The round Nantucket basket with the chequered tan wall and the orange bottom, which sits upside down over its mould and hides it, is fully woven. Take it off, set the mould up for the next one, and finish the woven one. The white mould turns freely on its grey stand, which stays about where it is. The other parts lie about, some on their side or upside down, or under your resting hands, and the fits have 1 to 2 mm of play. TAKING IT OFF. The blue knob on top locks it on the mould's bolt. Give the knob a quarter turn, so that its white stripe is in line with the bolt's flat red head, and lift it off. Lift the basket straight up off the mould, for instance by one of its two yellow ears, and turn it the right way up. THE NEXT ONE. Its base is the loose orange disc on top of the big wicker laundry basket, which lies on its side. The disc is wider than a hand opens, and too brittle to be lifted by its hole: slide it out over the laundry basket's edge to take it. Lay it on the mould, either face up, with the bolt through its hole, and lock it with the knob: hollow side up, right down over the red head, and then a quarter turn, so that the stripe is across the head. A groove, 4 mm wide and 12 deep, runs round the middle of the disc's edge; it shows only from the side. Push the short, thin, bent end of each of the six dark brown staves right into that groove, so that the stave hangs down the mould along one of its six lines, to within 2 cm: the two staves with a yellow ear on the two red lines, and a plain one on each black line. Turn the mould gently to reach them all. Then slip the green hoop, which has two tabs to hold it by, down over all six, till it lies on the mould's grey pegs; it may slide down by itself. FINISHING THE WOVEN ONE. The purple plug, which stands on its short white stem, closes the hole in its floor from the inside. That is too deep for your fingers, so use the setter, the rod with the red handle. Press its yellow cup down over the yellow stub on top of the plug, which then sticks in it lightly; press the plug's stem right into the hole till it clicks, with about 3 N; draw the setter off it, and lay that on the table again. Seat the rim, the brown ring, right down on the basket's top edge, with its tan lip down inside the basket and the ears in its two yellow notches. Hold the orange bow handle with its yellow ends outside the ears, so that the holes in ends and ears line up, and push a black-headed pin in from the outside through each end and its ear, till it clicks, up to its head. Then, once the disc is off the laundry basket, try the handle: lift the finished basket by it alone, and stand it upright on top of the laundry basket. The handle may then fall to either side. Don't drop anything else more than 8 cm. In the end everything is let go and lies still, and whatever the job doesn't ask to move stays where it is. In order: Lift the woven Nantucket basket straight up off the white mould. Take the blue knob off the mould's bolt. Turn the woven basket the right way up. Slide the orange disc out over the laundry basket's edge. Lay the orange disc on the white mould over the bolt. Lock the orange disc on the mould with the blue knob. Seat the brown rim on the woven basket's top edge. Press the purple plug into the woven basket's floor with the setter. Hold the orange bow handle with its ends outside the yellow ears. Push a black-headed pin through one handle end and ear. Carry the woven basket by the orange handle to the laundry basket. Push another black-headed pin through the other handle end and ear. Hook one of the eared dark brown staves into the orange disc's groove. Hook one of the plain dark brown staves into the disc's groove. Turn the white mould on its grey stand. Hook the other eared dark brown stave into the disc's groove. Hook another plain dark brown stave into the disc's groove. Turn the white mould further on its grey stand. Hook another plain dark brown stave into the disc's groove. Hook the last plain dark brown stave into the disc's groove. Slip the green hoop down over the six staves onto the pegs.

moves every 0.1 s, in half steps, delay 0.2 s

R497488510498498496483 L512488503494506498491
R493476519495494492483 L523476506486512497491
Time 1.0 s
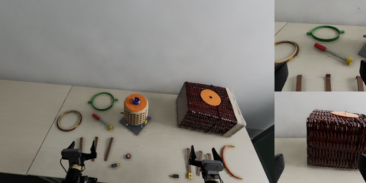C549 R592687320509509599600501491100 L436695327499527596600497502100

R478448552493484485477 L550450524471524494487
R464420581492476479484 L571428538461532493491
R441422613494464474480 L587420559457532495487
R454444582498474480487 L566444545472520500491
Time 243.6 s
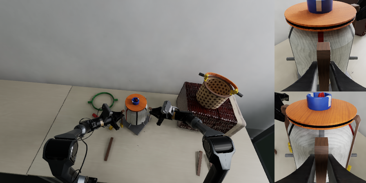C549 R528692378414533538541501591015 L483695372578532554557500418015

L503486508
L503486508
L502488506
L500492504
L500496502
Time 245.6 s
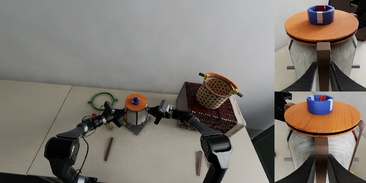C549 R525691379414533538541501591015 L487692375578529555558501418015

L500508502
L500508502
L498506500
L498502500
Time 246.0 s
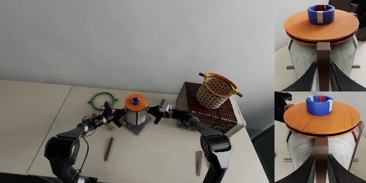C549 R524691379414533538541501591015 L487692375578530555558500418015

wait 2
L500500500
L502500502
L504500504
L506502506
L511500507
L513500509
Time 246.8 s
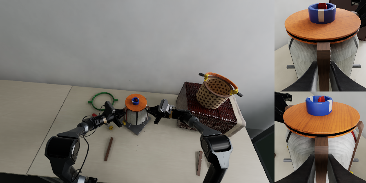C549 R524691379414533538541501591015 L487693376578530555558500418015

L515500509
L513500509
L511500507
L508500505
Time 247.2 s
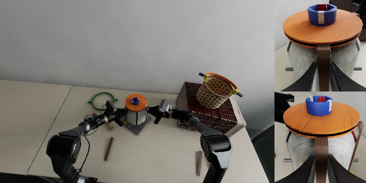C549 R524691379414533538541501591015 L489693377578530555558500418015

L506500504
L500500500
L500500500
hold
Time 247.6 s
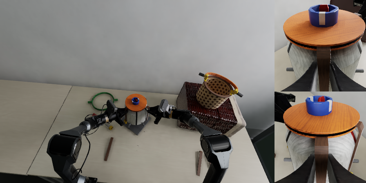C549 R524691379414533538541501591015 L489693378577531556558500419015

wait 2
R498500500
R494500502
R492500505
R488500505
R486498503
R484498503
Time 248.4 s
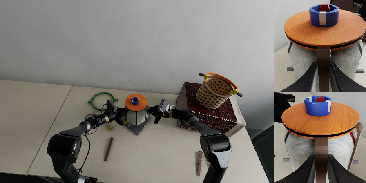C549 R524691380414533539541501591015 L489693378577531556559500419015

R484500505
R486500503
R484500501
R500500500500500500490
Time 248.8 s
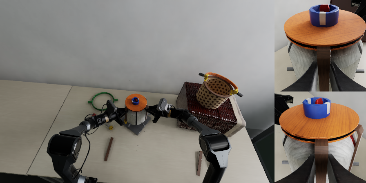C549 R523691381414533539542502591015 L489693378577530555558500419015

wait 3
R496500500
R494500500
R492500503
R488500503
R486500503
R486500503
R486500503
R486500501
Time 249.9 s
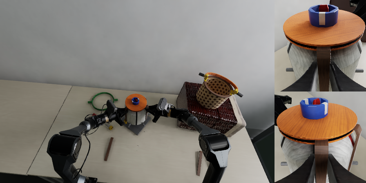C549 R523691382414533539543503590015 L489693378578530555558500419015

R488500501
R488500501
R488500499
R488500499
R488500499
R490500499
R494500498502498500514 L500500500500498500514
R498500500500500500514 L500500500500498500514
R510500495500500500511 L490500495500498500511
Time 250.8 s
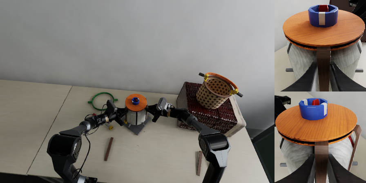C549 R522691382414533540543503590016 L489693378578530555558500418016

R524502494 L477502490
R545502486502502498500 L460508479498500504500
R563500481502504498500 L445510470
R563498479503520490500 L447534488499516510506
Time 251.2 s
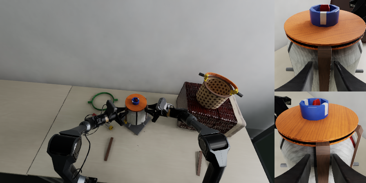C549 R523691382414533540543503590028 L488693378577530556559499419028

R555498482505534484500 L453558512499526514506
R561508479502556472500 L457596534495538516500
R572518474497572466500 L457624544491544519500
R601532458489578461500 L464610529493538515500
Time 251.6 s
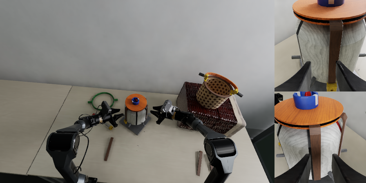C549 R532691380423538551555500584028 L480700378580535549552500415033

R626544444481580457500 L471586512495530512500
R645552428471574458505 L482544499498520506500
R656558417465570461505 L490516497500510504500
R655562409457564465500 L494500496
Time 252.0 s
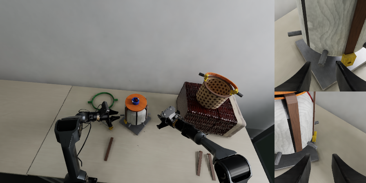C549 R547696373460555573583488554029 L475717384585542532536499407033

R655564403451560470500 L496498496
R646564396442558479500 L496498496
R644564392439558485500 L496498496
R634564393431556495500 L496498496
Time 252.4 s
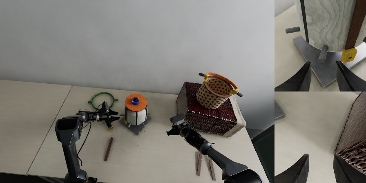C549 R571705359499576565595481525032 L474718384585543530533499406033

R624560394430556502500 L496496498
R609554405431556514500 L498496498
R597552414432556523500
R584550425438552533500
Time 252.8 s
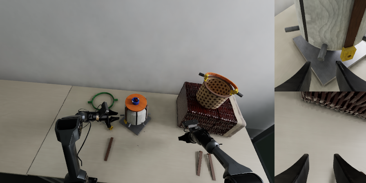C549 R592715343516594529599483498032 L474719384585544529533499405033

R573546434443552541500
R554536450459540535500
R537524461470530528500
R520514474483514515500
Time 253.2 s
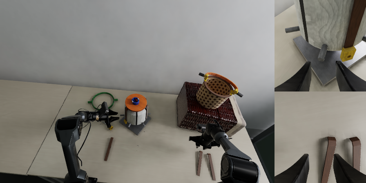C549 R606723333501600493595497471032 L474718384585543529533499405033

R511506483493506507500
R507502489
R507502489
R507502489
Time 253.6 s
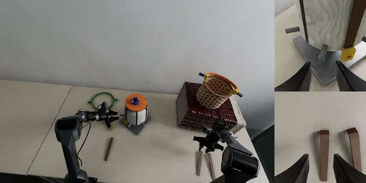C549 R609725330491598485592502462032 L474718384585543529533500405033

R505502492
R503500492
R503500492
R502502494
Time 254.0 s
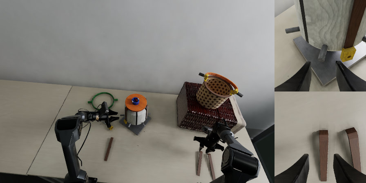C549 R609725330491598485592503461032 L474718384585543529533500405033

R502502496
hold
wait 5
R500506498
R498512498
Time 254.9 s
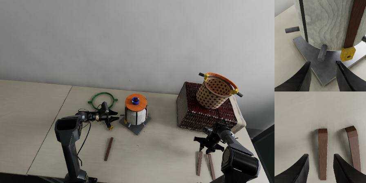C549 R609725329490598484592503461032 L474718384585543529533499405033

R498528496500496500500
R498540496
R500536500
R500532500
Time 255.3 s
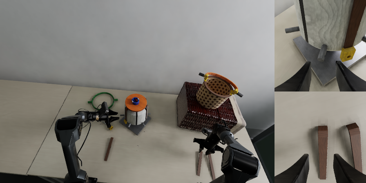C549 R609728327490598482592502462032 L474718384585543529533499405033

R502528502
R502526500502498500500
R502524500
R500520502
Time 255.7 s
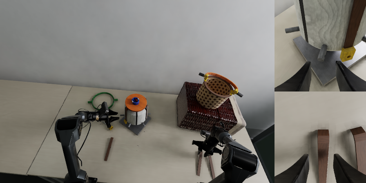C549 R608733326490598482593503463032 L474718384585543529533499405033

R500514502
R500514502502498498500
R502516502
R502516502
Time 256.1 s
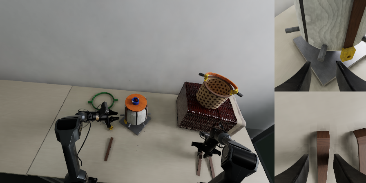C549 R608735326490598482593503463032 L474718384585543529533499405033

R500512504
R500506504
R500504504
R500504504
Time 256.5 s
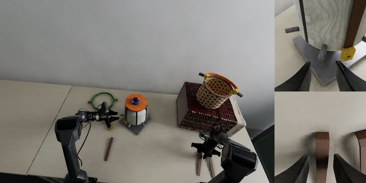C549 R608737325491598482593502464032 L474718384585543529533499405033

R500502506
R500502504
hold
hold
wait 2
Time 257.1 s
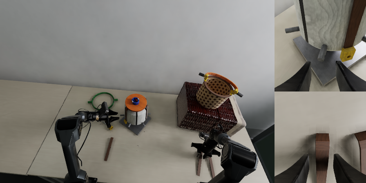C549 R608737325491598482593502464032 L474718384585543529532499405033

hold
R500500502
R500500504500498500500
R500500506
R500498506
R501498508
R501496508
R501496510
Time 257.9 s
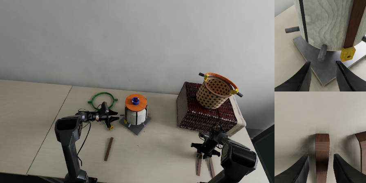C549 R608738325491598482593502464032 L474718384585543529532499405033

R503496510
R503498508
R500498504
hold
hold
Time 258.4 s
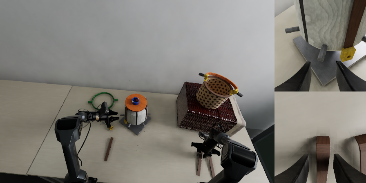C549 R609738326491598483593502464032 L474718384585543529532499405033

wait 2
R500500500500500500468
R500500500500500500468
R500500500500500500484
R500500500500500500487
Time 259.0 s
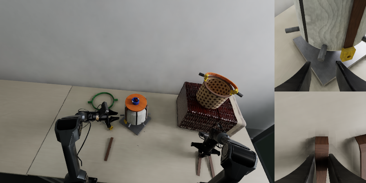C549 R608738326491598483594502465016 L474718384585543529532499405033

R500500500500500500487
R500500500500500500487
R498490500
R498480502
R479456514506498504490
R460436523513496507490
R419428541523490514490
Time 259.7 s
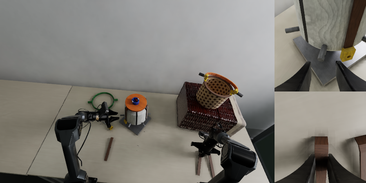C549 R608736327492598483594502465015 L474718384585543529532499405033

R386426555532486520490
R358430555538478525490
R346434552542474529490
R339440545546470528490
